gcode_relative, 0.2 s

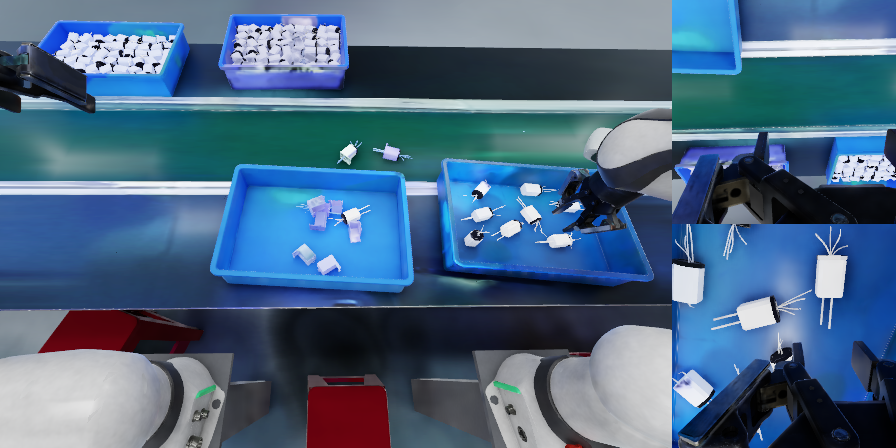R 329 -459 108, -1 0 -100, -99 -13 1, 42. L 344 399 387, 44 2 -90, -1 100 2, 88. Camera 35 52 655, 46 -2 -89, -1 -100 2

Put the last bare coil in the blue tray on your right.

T1 G91 G1 X6.9 Y54.0 Z5.5 A0.0 B0.0 C2.1 S41.8
T2 G91 G1 X0.0 Y0.0 Z0.0 A0.0 B0.0 C0.0 S87.8
